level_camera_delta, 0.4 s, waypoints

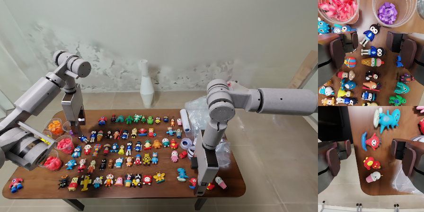R 170 739 287, 0 100 0, 8 0 100, 101. L -465 707 560, -18 98 -2, -10 0 100, 75. Base. Camera 801, 0 68 73, 100 1 0

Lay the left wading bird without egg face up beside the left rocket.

R500500500500500500500 L484580499500500501501 B500500500
